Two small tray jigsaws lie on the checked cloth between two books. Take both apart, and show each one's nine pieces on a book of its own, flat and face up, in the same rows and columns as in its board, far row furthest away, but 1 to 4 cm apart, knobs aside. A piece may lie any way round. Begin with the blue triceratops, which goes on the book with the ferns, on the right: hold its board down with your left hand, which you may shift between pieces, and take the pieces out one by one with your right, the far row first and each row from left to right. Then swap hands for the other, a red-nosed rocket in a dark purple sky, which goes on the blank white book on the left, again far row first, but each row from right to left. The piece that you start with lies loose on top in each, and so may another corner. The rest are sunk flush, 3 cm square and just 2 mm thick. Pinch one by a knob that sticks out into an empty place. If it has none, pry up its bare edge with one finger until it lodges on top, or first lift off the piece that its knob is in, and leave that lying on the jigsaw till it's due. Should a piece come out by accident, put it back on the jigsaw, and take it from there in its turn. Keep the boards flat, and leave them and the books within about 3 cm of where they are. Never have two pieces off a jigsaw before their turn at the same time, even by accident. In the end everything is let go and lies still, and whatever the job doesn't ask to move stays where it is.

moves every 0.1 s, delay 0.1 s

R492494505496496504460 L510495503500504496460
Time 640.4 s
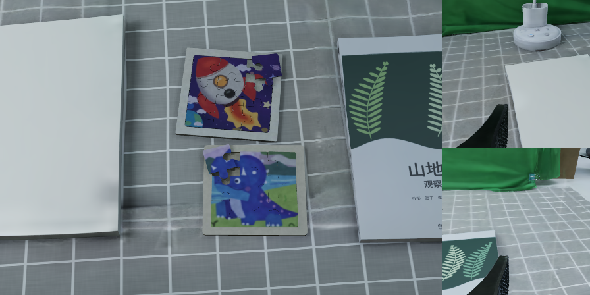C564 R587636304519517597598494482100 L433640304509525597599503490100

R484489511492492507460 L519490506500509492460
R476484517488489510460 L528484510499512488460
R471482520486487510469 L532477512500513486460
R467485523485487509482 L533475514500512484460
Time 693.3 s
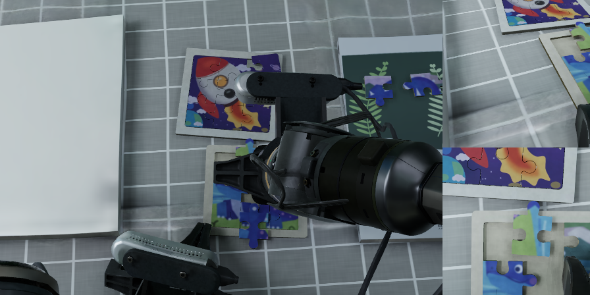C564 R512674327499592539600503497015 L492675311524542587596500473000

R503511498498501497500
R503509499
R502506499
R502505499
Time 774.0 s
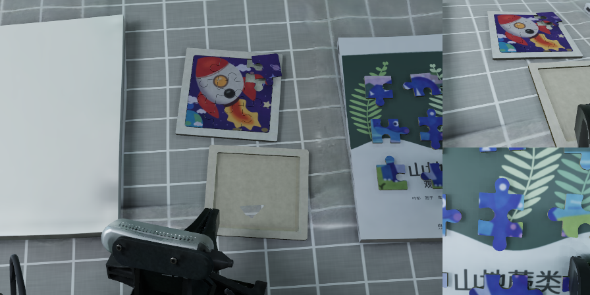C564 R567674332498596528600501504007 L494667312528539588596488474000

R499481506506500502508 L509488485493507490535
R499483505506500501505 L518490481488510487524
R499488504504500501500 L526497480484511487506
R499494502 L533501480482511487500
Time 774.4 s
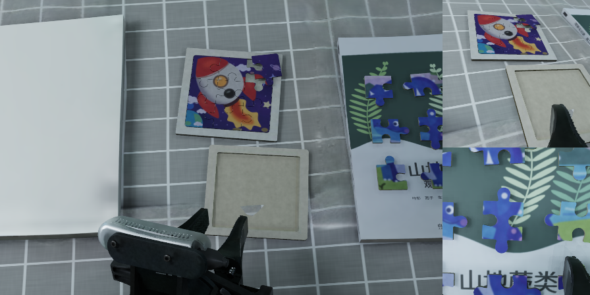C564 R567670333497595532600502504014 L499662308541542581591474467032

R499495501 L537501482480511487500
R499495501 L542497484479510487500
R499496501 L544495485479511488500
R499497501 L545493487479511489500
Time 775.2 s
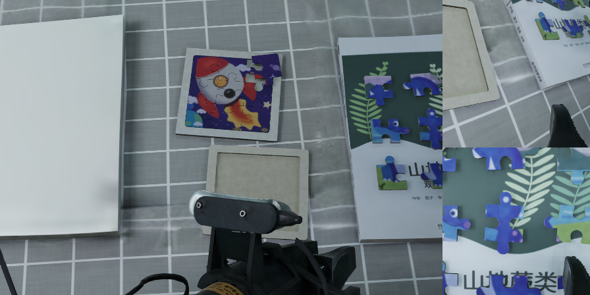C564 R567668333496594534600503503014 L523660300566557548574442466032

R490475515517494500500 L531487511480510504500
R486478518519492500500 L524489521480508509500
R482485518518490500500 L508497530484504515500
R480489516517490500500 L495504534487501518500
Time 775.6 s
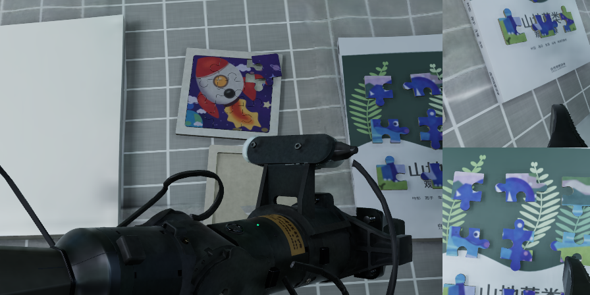C564 R563661339493586551599502510014 L532653307568567530574439471032

R481492513514490500500 L488508533490497518500
R479494511513490500500 L483509534493495517500
R477495510512489500500 L480508534494493516500
R475497509512489500500 L478508536495493516500
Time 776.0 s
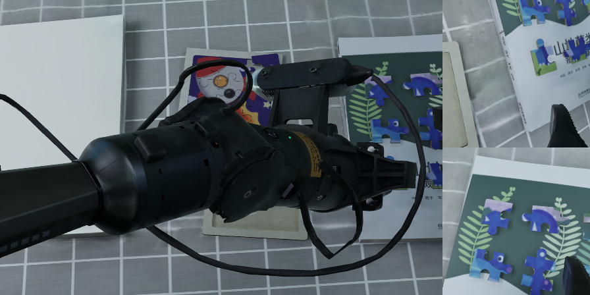C564 R557658343486577562598500521014 L528654319553580527585451478032

R472499507511488501500 L476508537495491516500
R469502505510487501500 L475508536496490516500
R468502504509487501500 L475508535497490515500
R466504502509486501500 L474509535497489515500
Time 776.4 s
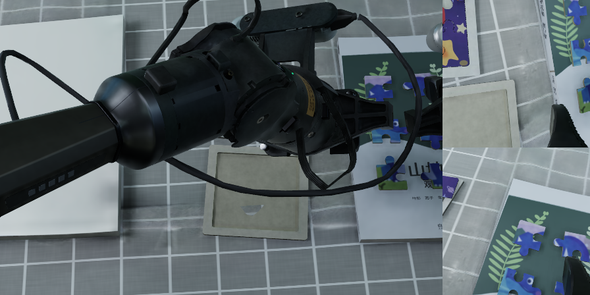C564 R549658345478570568595500531014 L522655330539588529592464486032

R463505500508485502500 L473510535497488515500
R463505498507485502500 L474510533497488514500
R460507496506485503500 L475514533497488514500
R458509494505485503500 L477518534497488514500
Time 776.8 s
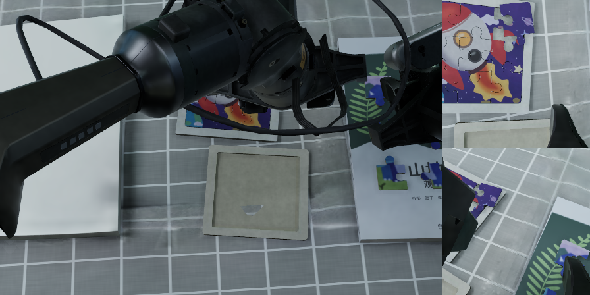C564 R537658345465563570589498546014 L513657343520593531598480499032

R459510493505485503500 L479520533498488513500
R458513492503486503500 L487526526497490511500
R459514491502486502500 L495529519497493509500
R463513492501488502500 L500528513497495507500
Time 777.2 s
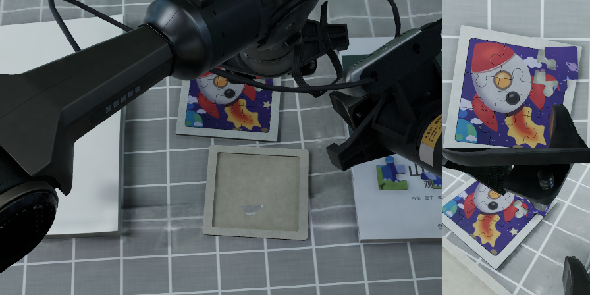C564 R526662343455560566582499557014 L509663353507595532599490507032

R470508495502490502500 L501523509497496506500
R475507497501492502500 L499514505498497504500
R478507498501494501500 L498507502498497502500
R480506499500495501500 L498503500
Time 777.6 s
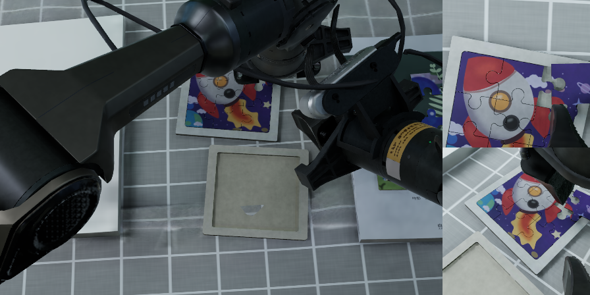C564 R517666341448559561576499565014 L510670356502595530599495509032

R483505499500495501500 L498502500
R486504499501496501500 L497503499
R487504499501496501500 L497504499
R487504499500496500500 L498503499
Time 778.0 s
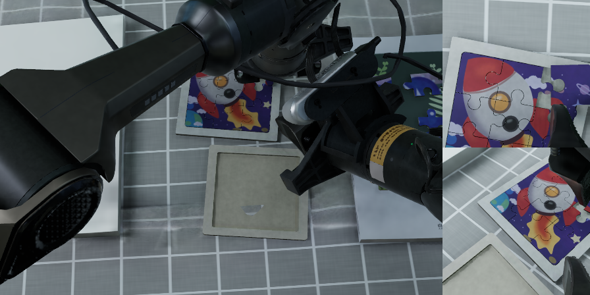C564 R513668340446559559573500568014 L510670356501595530599496510032

R486504499500496500500 L499502499
R488504499500497500500
R492504499
R495503499
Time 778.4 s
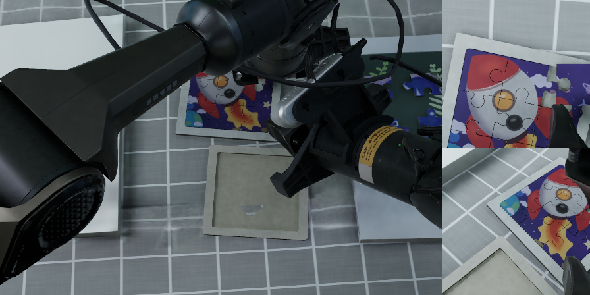C564 R510669340444560558572500570014 L510670356500596529599496512032

R495502500
R496501500
R496501500
R497501500
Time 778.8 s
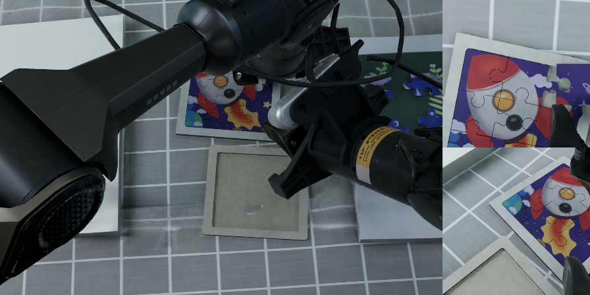C564 R510669340444560558572500570014 L510670356500596529599496512032

R498501500
hold
hold
hold
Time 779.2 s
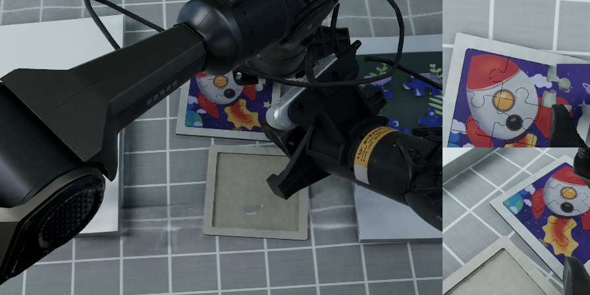C564 R510670340444560557571500570014 L510670356500596529599496512032

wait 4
R500505499499500500486 L499505500500501501485
R501509498498500499486 L499508499499501502485
R501511498 L499511499498500502491
R501511498498500498500 L498511499
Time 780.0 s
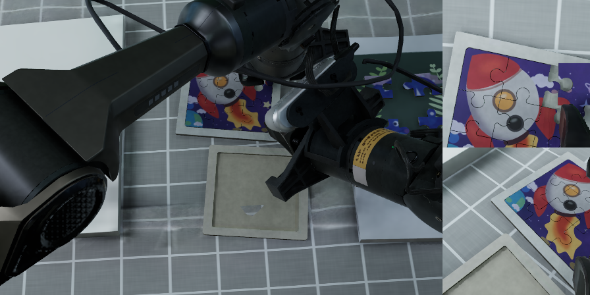C564 R510672340444561556571500570000 L510672356499596528599498512020

R501510498498500498500 L499508500499501502500
R502510498497501498500 L499507500
R502510498497501498500 L499507500499501502500
R503509499498501498500 L499506500
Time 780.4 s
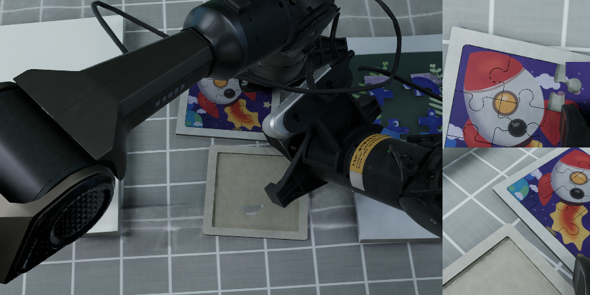C564 R509674339444562555571500571000 L509675355498596527599499512020

R503507499 L499504500
R503504500 L499502500
R503503500 L499502500
R503503500 L499502500
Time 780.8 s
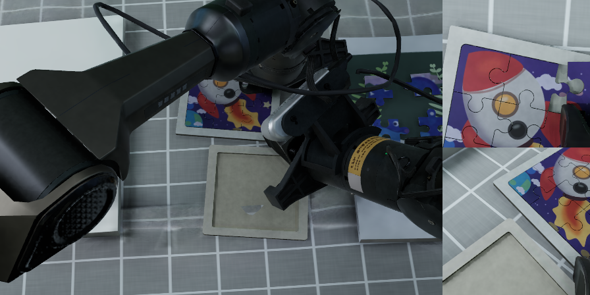C564 R509675339445563555570500571000 L509675355497596527599499512020

R503503500 L499502500
R503503500 L499502500
R503503500 L499502500
R502503499 L499502500
R502503499 L499502500
R502503499
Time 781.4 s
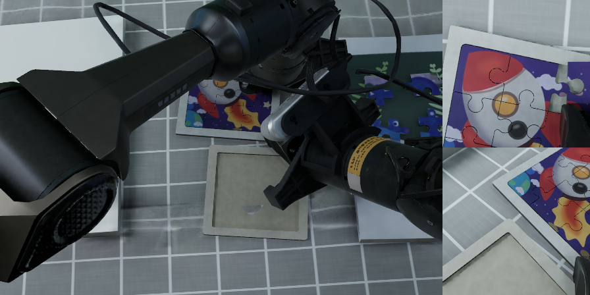C564 R509675339445563555571500571000 L509675355497596527599499512020

R501502499 L499502500
R501502499 L499502499
R501502499
R501502499
R501502499 L499502499
R501502499
R501502499
R501501499
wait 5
L500501499499500500486
L500501499499500500486
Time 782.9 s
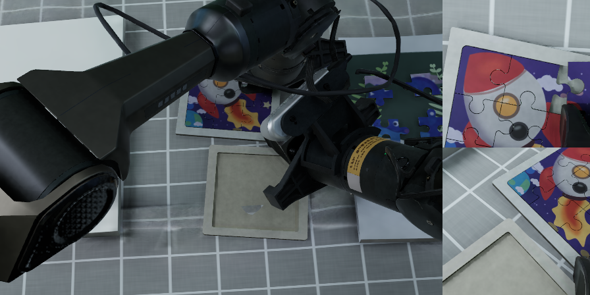C564 R509675339445563555571500571000 L509675355497596527599500511012

L500500500499499500495
hold
L500495500500499499500
L501491501501499499500
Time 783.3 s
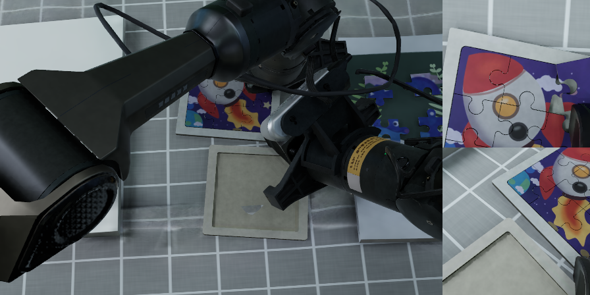C564 R509676339445563555571500571000 L509676355497596527599500511008

L502484502502499498500
L503476503503499496500
L503477503503499496500
L503478504504500496500
L504480504504500496500
L504482504503499496500
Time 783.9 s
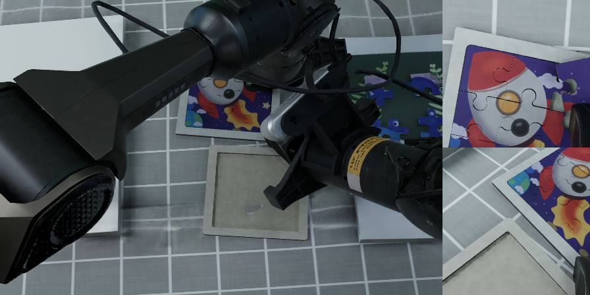C564 R509676339445563555571500571000 L509674355497596527599500511008

L504483504503499497500
L504483504503499497500
L504484504503500497500
L504488504503500497500
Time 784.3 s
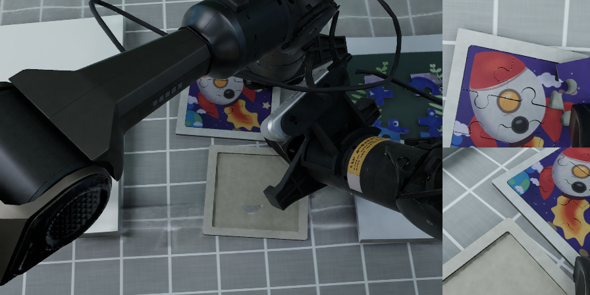C564 R509676339445563555571500571000 L509672355498596528599499511008

L503493503
L502497502
hold
hold
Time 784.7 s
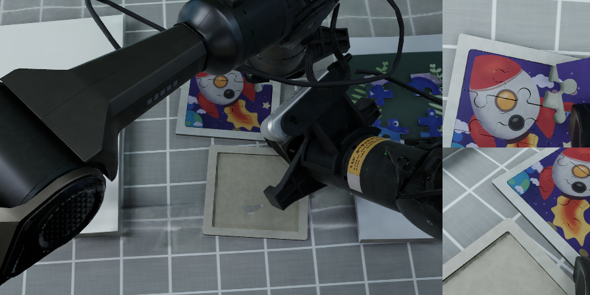C564 R509676339445563555571500571000 L509670356499596529599497511008

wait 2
L487494500
L473488499500501500500
L474489499
L468494499
L463499496
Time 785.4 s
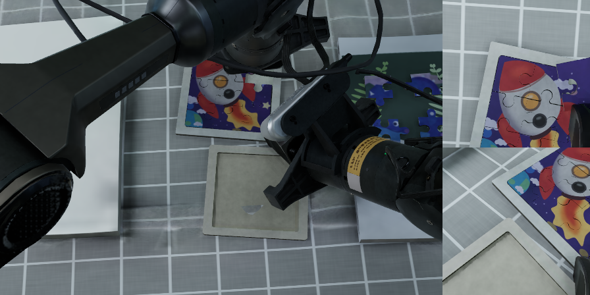C564 R509675339445563555571500571000 L503665356500595531599497512008

L458501493
L470502495
L469502496499502501500
L465503495
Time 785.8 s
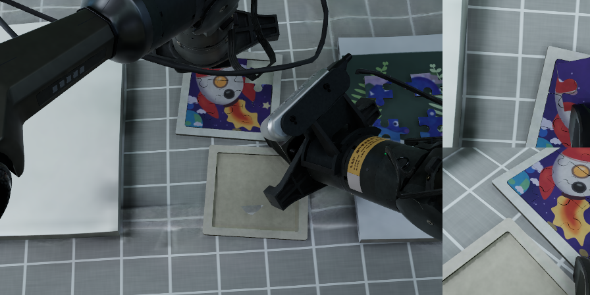C564 R509675339445563555571500571000 L490664356499595530599497512008

L458504493
L469504495
L469505495
L466506494
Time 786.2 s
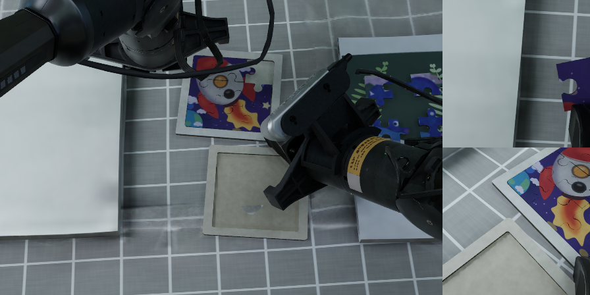C564 R509675339445563555571500571000 L479664355499595530599498511008

L461507492
L469507494499502501500
L474509494
L478510494
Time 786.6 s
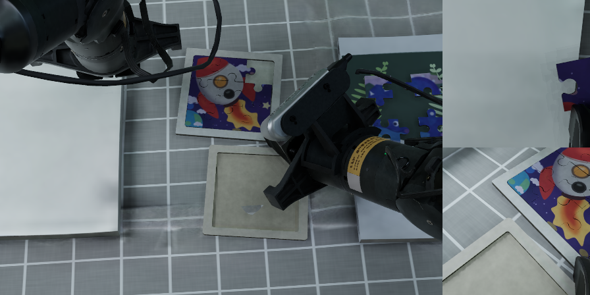C564 R509675339445563555571500571000 L467664353499595530599498510008

L480511494
L482510494
L486509495
L488508495
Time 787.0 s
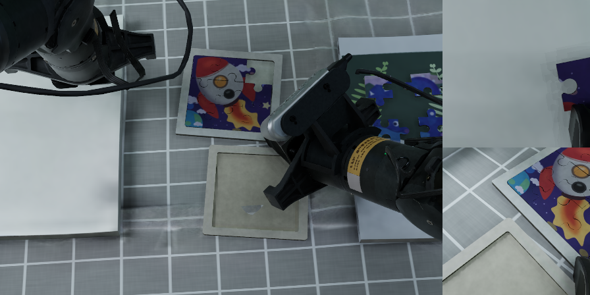C564 R509675339445563555571500571000 L462666353499595530600498509008

L492507495
L496509495498501501500
L498511495497501501500
L498513495496501501500
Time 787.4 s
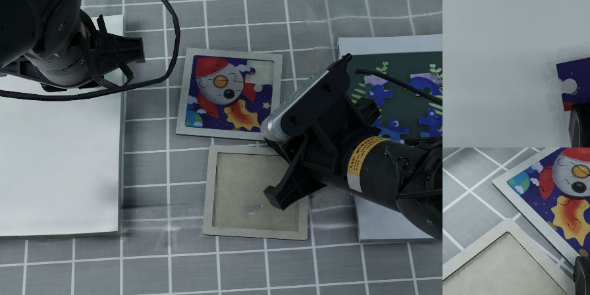C564 R509675339445563555571500571000 L460667352499595530600498509008

L498516494495501501500
L498515494496501501500
L498512495496501501500
L498510495497501501500
L498510495497500501500
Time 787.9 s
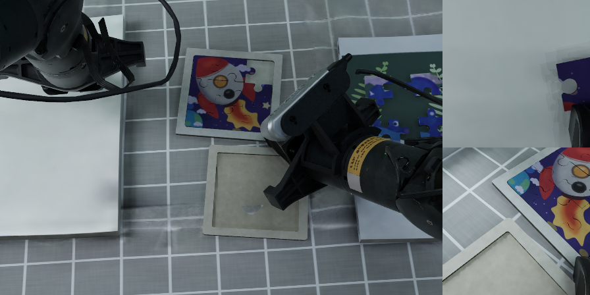C564 R509675339445563555571500571000 L460668352499596529600499508008

L498510495497500501500
L498510495497500501500
L498508496
L499506497
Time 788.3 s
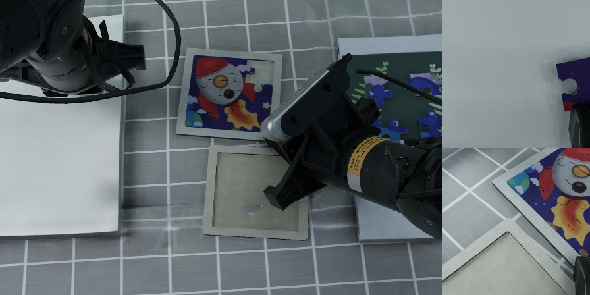C564 R509675339445563555571500571000 L460670351498596527600500508008

L499503498
hold
hold
hold
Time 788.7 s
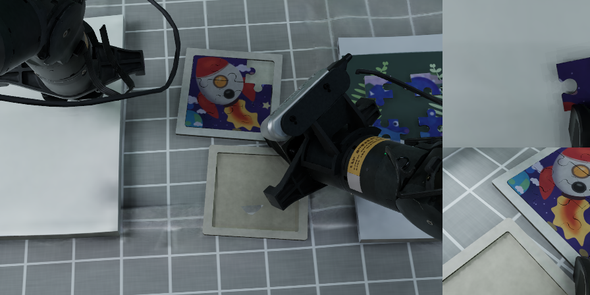C564 R509675339445563555571500571000 L459671351498596526600500508008

hold
L501491502503500499528
L502482504505500498528
L505480505505507498517
L507481505504515499500
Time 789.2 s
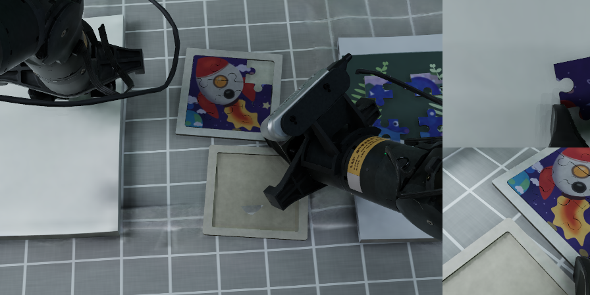C564 R509675339445563555571500571000 L460669351499596528600499507033

L511485505503521499500
L514486506503523500500
L519486509503523500500
L521486509503523500500
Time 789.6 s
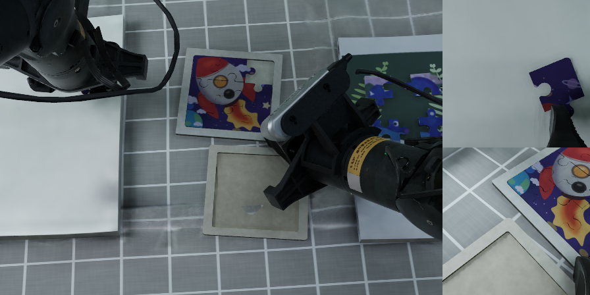C564 R509675339445563555571500571000 L463667352506596529599499483033

L523489508502524500500
L525493505501524501500
L529495505501525501500
L531495505501525501500
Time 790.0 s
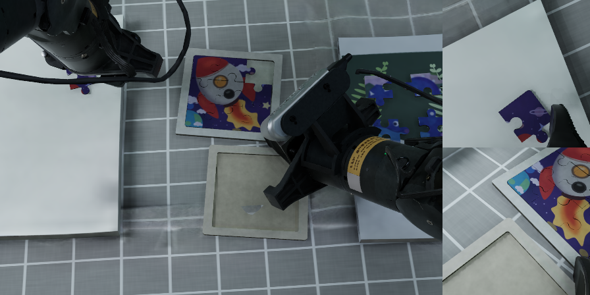C564 R509675339445563555571500571000 L469665354513595528592499461033

L532496505500525501500
L532496504500524501500
L533497504500524501500
L533497503500524501500
